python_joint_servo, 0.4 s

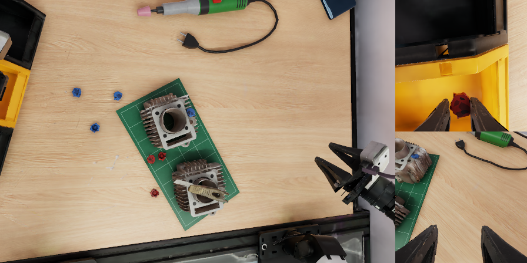R joints -11 54 50 -48 -36 -37, 255 -253 220, 60 48 -64, 63 -78 1, 41. L joints 15 116 88 -53 8 35, 406 386 67, 17 -9 -98, -37 -93 3, 18. Camera 306 207 714, 0 -33 -94, -2 -94 33
right.servo_j([-0.187, 0.940, 0.869, -0.843, -0.623, -0.654])
right.gripper.move(0.041)
left.servo_j([0.265, 2.033, 1.529, -0.933, 0.140, 0.611])
left.gripper.move(0.018)

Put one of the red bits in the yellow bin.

right.gripper.move(0.042)
left.servo_j([0.279, 2.081, 1.490, -0.848, 0.111, 0.612])
left.gripper.move(0.014)
